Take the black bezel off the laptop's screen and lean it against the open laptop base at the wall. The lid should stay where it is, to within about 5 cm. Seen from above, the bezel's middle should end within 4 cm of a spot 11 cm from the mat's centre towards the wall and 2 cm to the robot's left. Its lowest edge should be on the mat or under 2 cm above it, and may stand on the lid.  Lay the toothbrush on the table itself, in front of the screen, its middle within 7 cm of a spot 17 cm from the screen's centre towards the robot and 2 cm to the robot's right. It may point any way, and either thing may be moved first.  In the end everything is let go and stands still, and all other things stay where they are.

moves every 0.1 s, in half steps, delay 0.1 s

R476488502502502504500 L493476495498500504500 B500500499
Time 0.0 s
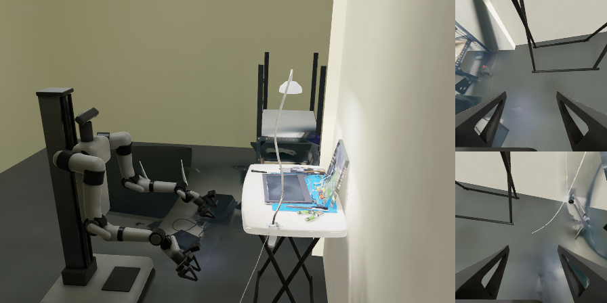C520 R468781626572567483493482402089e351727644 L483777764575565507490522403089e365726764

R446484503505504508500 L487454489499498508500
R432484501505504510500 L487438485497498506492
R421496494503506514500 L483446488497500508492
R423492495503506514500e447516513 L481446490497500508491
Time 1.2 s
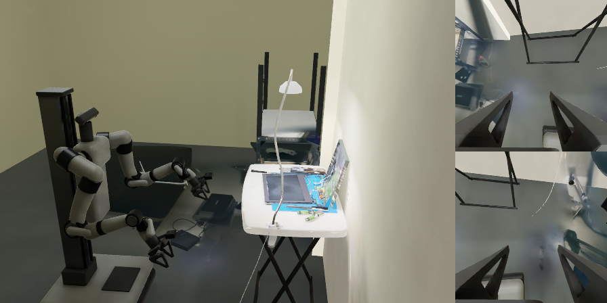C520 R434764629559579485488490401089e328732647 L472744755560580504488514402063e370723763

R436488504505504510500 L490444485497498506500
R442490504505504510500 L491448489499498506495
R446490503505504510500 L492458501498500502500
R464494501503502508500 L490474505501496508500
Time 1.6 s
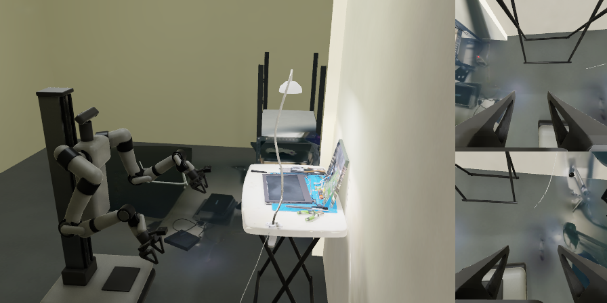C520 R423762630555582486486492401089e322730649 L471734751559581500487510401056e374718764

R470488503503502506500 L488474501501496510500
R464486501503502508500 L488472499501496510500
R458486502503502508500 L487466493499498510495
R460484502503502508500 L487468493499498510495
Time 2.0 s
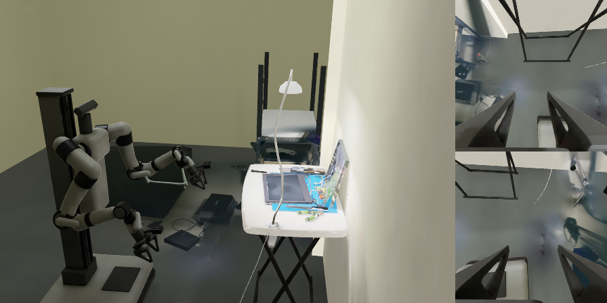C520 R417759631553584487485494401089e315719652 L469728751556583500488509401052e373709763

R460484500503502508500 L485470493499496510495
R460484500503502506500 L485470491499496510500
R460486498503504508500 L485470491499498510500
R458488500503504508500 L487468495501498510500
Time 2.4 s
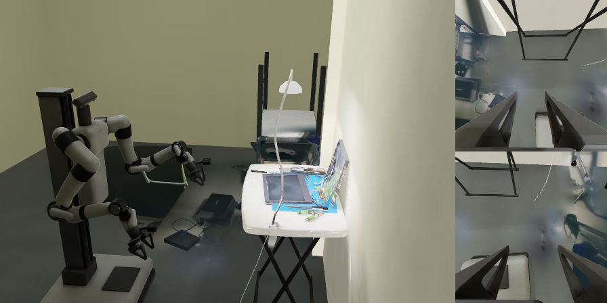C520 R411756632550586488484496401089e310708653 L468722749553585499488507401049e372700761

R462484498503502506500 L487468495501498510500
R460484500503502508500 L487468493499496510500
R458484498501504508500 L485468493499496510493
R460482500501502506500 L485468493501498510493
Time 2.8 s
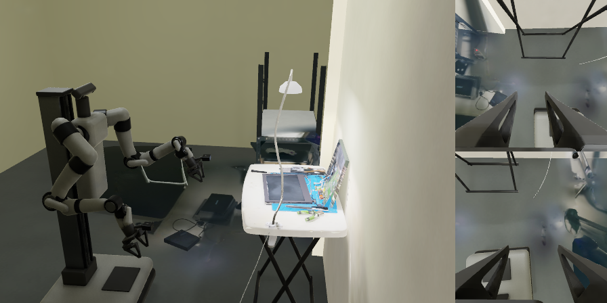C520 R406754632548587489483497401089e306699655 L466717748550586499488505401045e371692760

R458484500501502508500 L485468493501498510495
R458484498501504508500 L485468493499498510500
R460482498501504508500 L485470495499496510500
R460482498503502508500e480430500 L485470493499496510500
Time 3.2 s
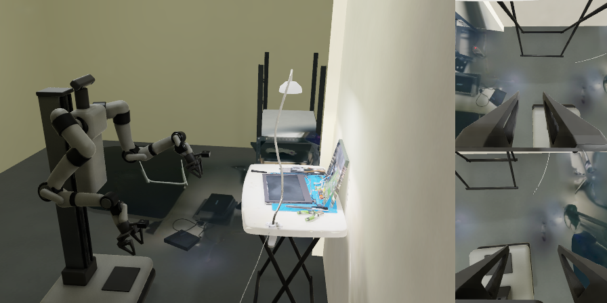C520 R399751633544589490482498402089e302687656 L464711746547588498489504401041e370681758

R460482498503502506500e482430498 L485468493501498510495
R458482498503502506500 L485468493501498510495
R456484500501504508500 L487468493501498510495
R458484498501504508500 L485468493499498510500
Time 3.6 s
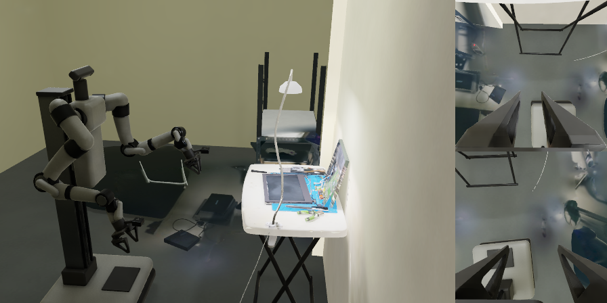C520 R393748633542590491480499402089e300676657 L463705745543590497489502401034e370672757

R460482500503502506500 L485468493499498508500
R458482500503502508500 L485468493499498508500
R456482502503502508500 L485470493501498508495
R460480500503504506500 L485470493501498508495
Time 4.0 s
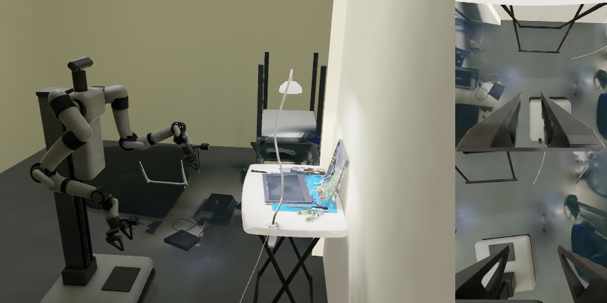C520 R387746634539592492479500402089e298665658 L461699743540592497489501401030e369663755

R462482500501502506500 L487472493499498508495
R464484499501502506500 L489474495499500506500
R470486501 L490480497
R478494500 L492490499
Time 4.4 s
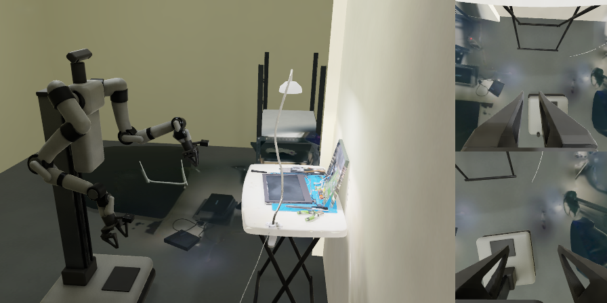C520 R383743634538592492478500402089e296658659 L460694742537593496490500401026e369656754

R478498500501502506500 L492496499500498504500
R476500498 L492494497
R476496498 L492490497
R480492498500502504500 L492490499500500504500
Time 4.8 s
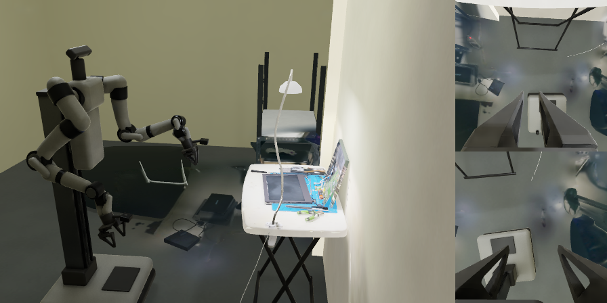C520 R381742634536593492478500402089e296654659 L459692741537593496490499400026e369653753

R478496498e495476492 L492494499
R482500500e495484492 L492498499
R488502497 L494502501
R487504495 L494506501
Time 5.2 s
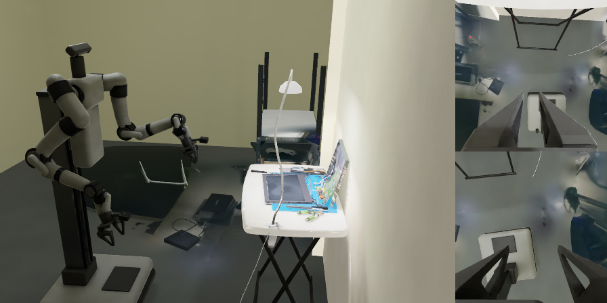C520 R380741634536593493478501403089e295652658 L459691741536593496490499400026e369651753

R487504495 L494504499
R488504497 L494504499
R490502497 L496502500
R494500499 L498504502
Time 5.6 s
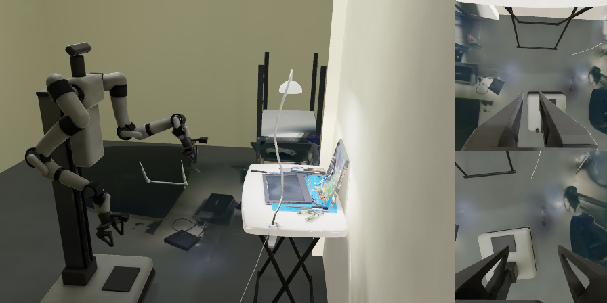C520 R379741634535594492477500403089e295651658 L458691741535593496490499401026e368651753

R494502499
R496502498
hold
hold
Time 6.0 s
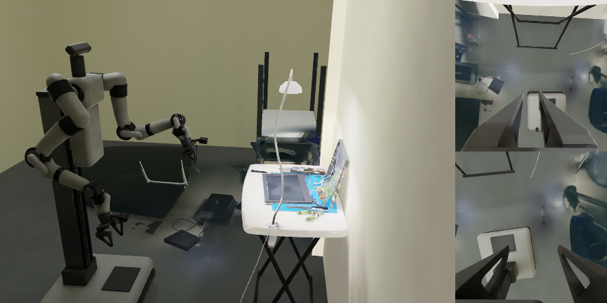C520 R378742634534594492477500403089e296651658 L458692741535594496490499401026e369651753

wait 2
B505498500
B509496500
B514495500
B517493500
B518493500
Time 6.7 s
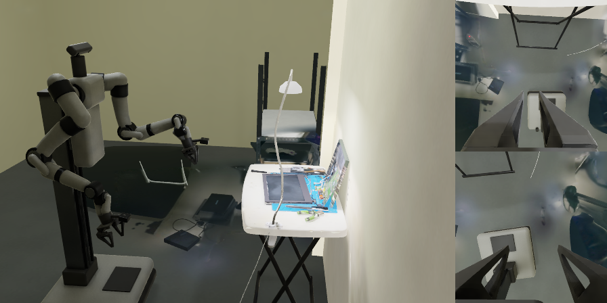C520 R380742633534594492477500403089e298651657 L460692740535594496490499401026e371651752

B518493501
B518493501
B518493500
B518492500
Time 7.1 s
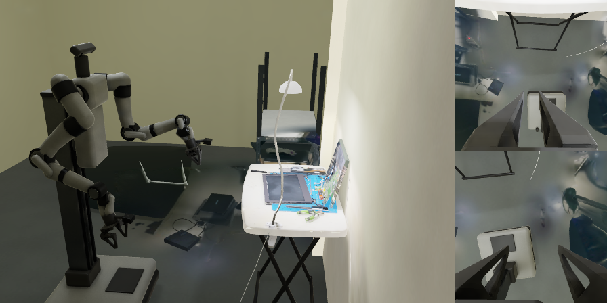C520 R385742630534594492477500403089e303651655 L465692738535594496490499401026e376651750

B518492500
B518492501
B518492501
B519493500
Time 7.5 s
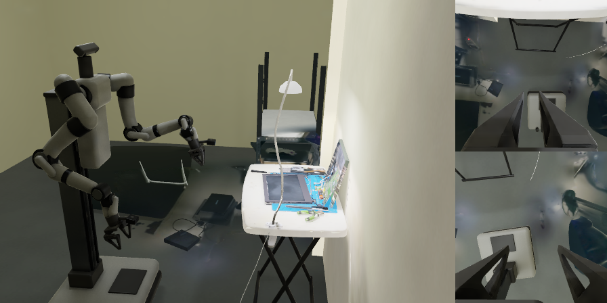C520 R389742628534594492477500403089e307651653 L469692736535594496490499401026e380651748

B519493500
B519493500
B518493501
B518492501
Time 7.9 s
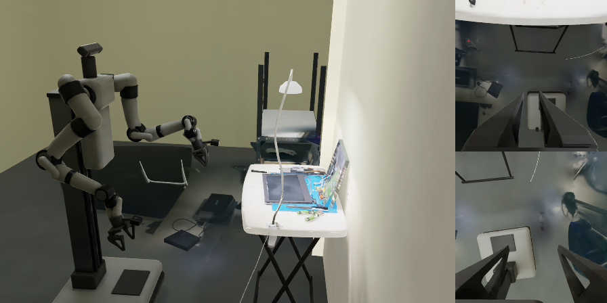C520 R395742626534594492477500403089e312651650 L474692733535594496490499401026e385651745

B518492500
B518492500
B518493500
B518493501
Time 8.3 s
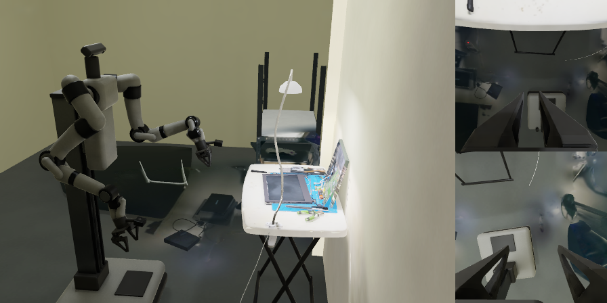C520 R399742624534594492477500403089e316651648 L479692731535594496490499401026e389651743

B518493501
B518492500
B518492500
B518492501
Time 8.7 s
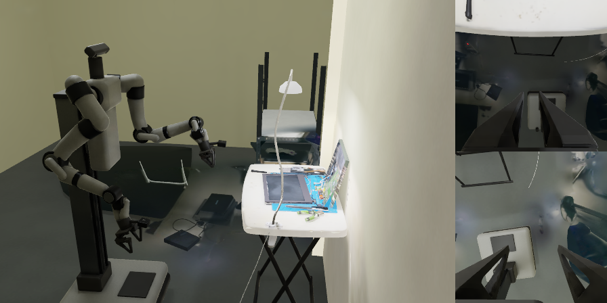C520 R404742622534594492477500403089e321651646 L483692729535594496490499401026e394651741

B519493501
B519493500
B519493500
B518492501
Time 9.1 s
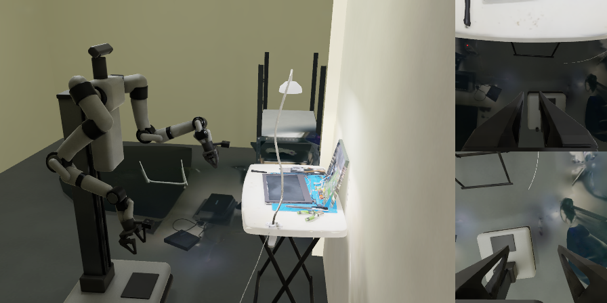C520 R408742619534594492477500403089e325651644 L488692727535594496490499400026e398651739

B518492501
B518492501
B518493501
B518493500
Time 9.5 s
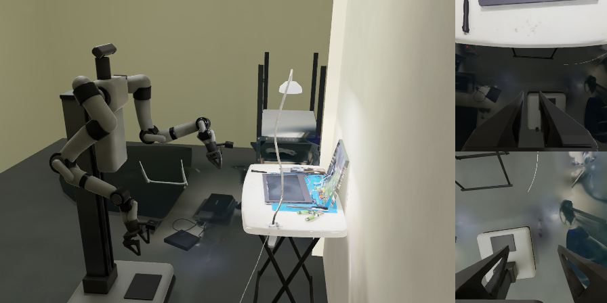C520 R413742617534594492477500403089e330651641 L492692725535594496490499400026e403651736

B518493500
B518493500
B518492501
B519492501
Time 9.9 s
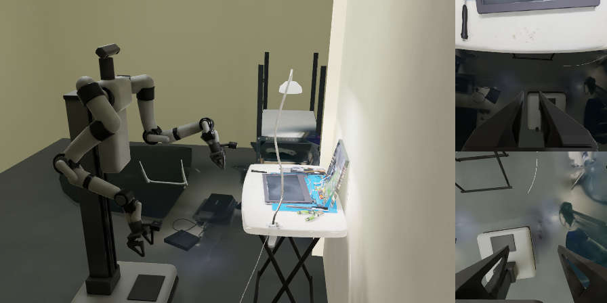C520 R417742615534594492477500403089e335651639 L497692723535594496490499400026e407651734

B519492500
B519492500
B518493501
B518493501
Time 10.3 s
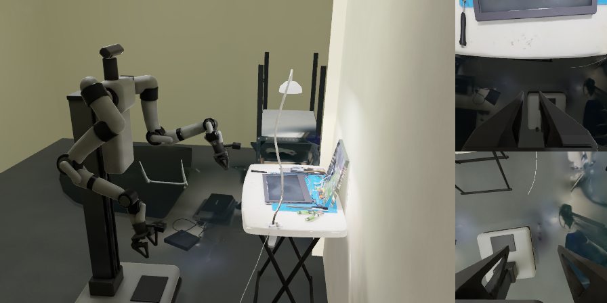C520 R422742613534594492477500403089e339651637 L502692721535594496490499400026e412651732

B518493501
B518493500
B518492500
B518492501
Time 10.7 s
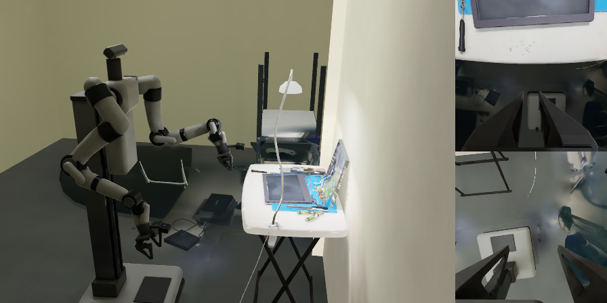C520 R427742611534594492478500403089e344651635 L506692719535594496490499400026e416651730

B518492501
B518492500
B518493500
B519493501
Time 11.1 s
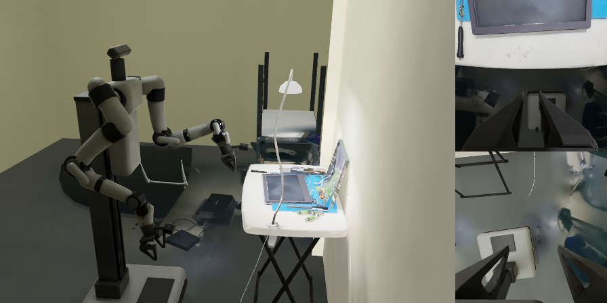C520 R431742609534594492478500403089e348651632 L510692716535594496491499400026e421651728

B519493501
B519493501
B518492501
B518492500
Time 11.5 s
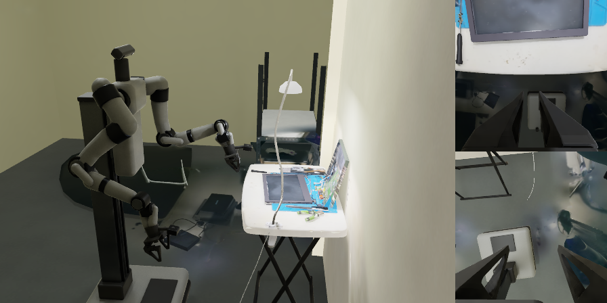C520 R436742607534594492478500402089e353651631 L515692715535594496491499400026e425651726

B518492500
B518493501
B518493501
B518493500
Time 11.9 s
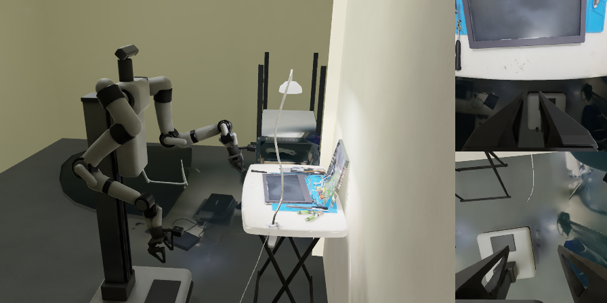C520 R441742605534594492478500402089e358651628 L520692713535594496491499400026e430651724

B518492500
B518492501
B519492501
B519493500
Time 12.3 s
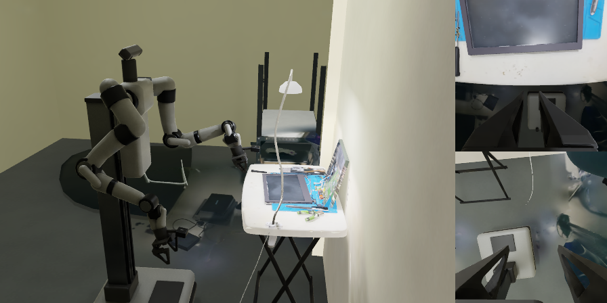C520 R445742603534594493478500402089e362651626 L523692711535594496491499400026e434651722

B519493500
B518493501
B518492501
B518492501
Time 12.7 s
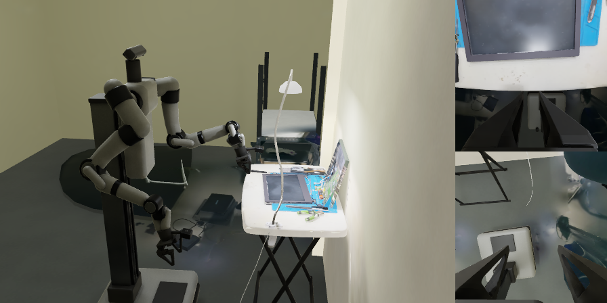C520 R449742601534594493478500402089e366651624 L528692709535594496491499400026e438651720

B518492500
B518492500
B518493501
B518493501
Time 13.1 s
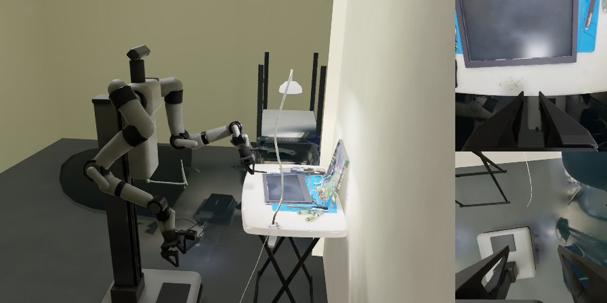C520 R455742598534594493478500402089e371651621 L533692706535594496491499400026e443651717

B518493500
B518493500
B518492501
B518492501
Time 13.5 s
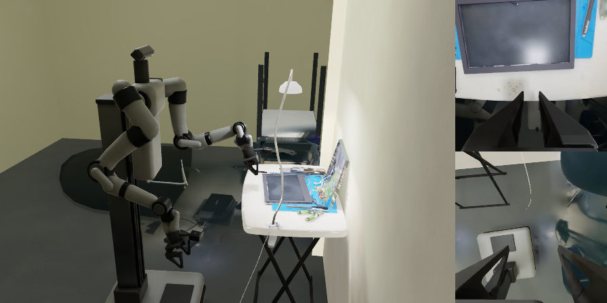C520 R459742596534594493478500402089e376651619 L538692704535594496491499400026e448651715

B519492501
B519492500
B519493500
B518493501
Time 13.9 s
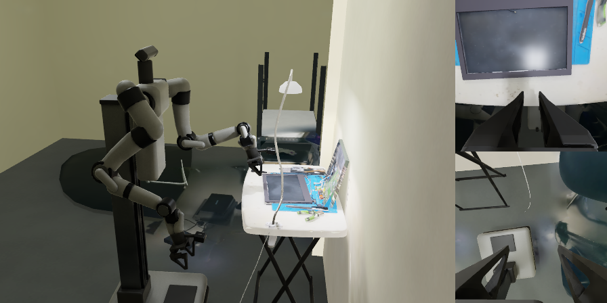C520 R463742594534594493478500402089e380651617 L542692703535594496491499400026e452651713

B518493501
B518493500
B518492500
B518492501
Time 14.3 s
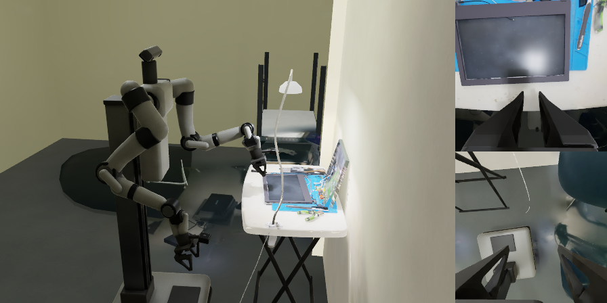C520 R468742592534594493478500402089e385651615 L546692701535594496491499400026e456651711

B518492501
B518492500
B518493500
B519493501
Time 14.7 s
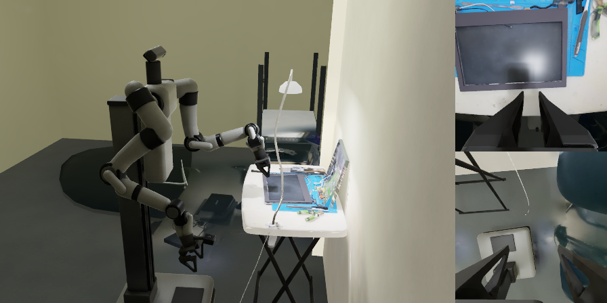C520 R473742590534594493479500402089e390651613 L551692698535594496491499400026e461651709

B519493501
B519493500
B518492500
B518492501
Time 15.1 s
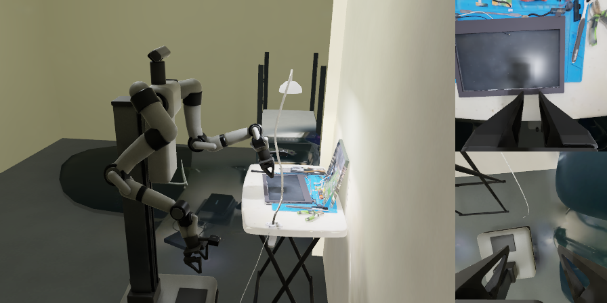C520 R477742588534594493479500402089e394651611 L555692697535594496492499400026e465651707

B518492501
B518492501
B518493500
B518493500
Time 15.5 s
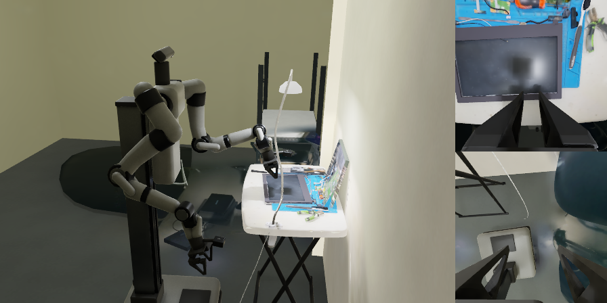C520 R482742586534594493479500402089e399651609 L560692694535594496492499400026e470651705

B518493501
B518493501
B518492500
B518492500
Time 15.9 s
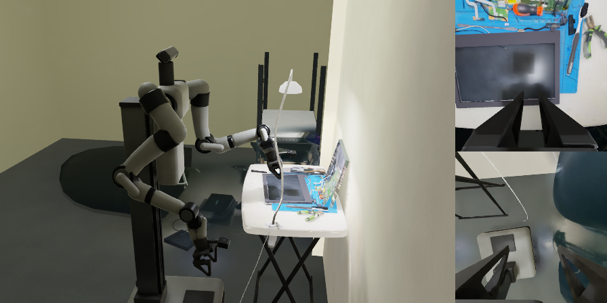C520 R487742584534594493479500402089e404651606 L565692692535594496492499400026e475651703

B519492501
B519492501
B519493500
B518493501
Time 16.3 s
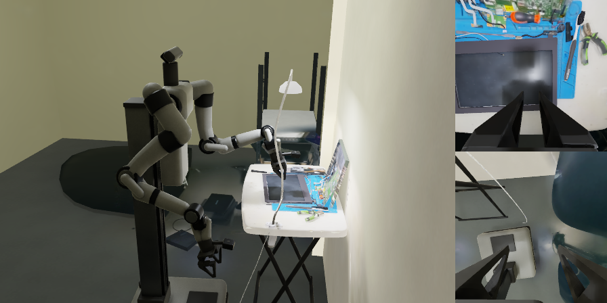C520 R492742582534594493479500402089e408651604 L570692690535594497492499400026e480651701

B518493501
B518493500
B518492500
B518492501
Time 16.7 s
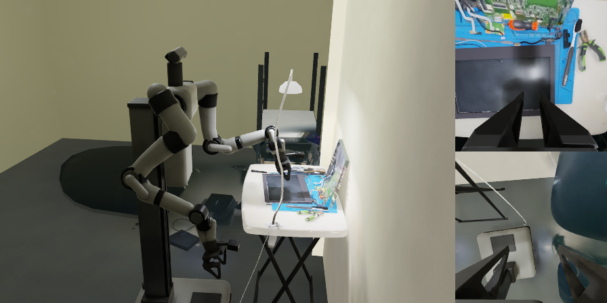C520 R496742580534594493479500402089e413651602 L574692688535594497492499400026e484651699

B518492501
B518492501
B518493500
B518493500
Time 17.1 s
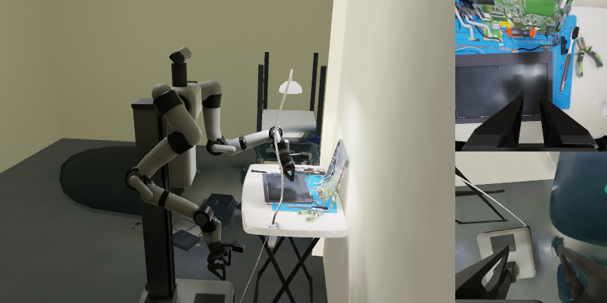C520 R501742577534594493479500402089e418651600 L579692686535594497492499400026e489651697

B519493501
B514494500
B509496500
B505497500
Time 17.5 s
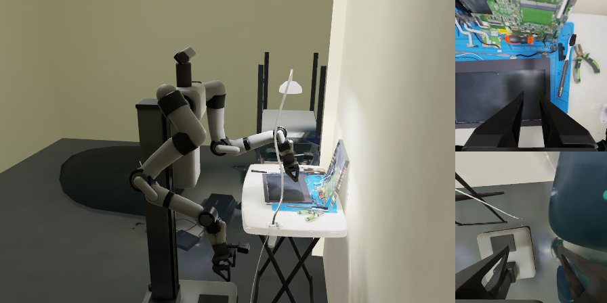C520 R505742576534594493479500402089e421651599 L582692685535594497492499400026e492651695

hold
hold
hold
hold
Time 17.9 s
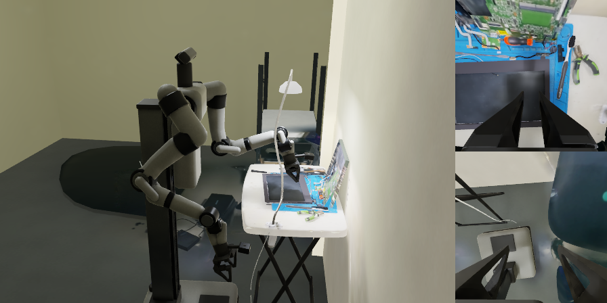C520 R505742576534594493479500402089e422651598 L582692685535594497492499400026e492651695

hold
hold
hold
hold
